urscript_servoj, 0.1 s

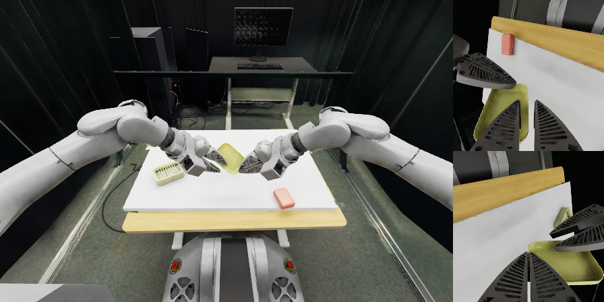R joints -46 -55 -36 -116 -32 24 56, 349 -31 108, 31 57 -76, 27 71 65, 1. L joints 48 55 30 -118 29 -25 -60, 350 46 125, 32 -56 -76, -29 71 -64, 27. Base. Camera -112 26 604, 75 0 -66, 0 -100 0
servoj([-0.8014, -0.9630, -0.6197, -2.0287, -0.5536, 0.4239, 0.9848]) # right
rq_move(254) # right
servoj([0.8387, 0.9682, 0.5283, -2.0540, 0.5143, -0.4293, -1.0474]) # left
rq_move(197) # left
set_base([0.000, 0.000, 0.0000])

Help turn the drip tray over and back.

servoj([-0.8014, -0.9630, -0.6203, -2.0287, -0.5536, 0.4254, 0.9852]) # right
rq_move(255) # right
servoj([0.8616, 1.0049, 0.4893, -2.0970, 0.4790, -0.4170, -1.0502]) # left
rq_move(195) # left
set_base([0.000, 0.000, 0.0002])
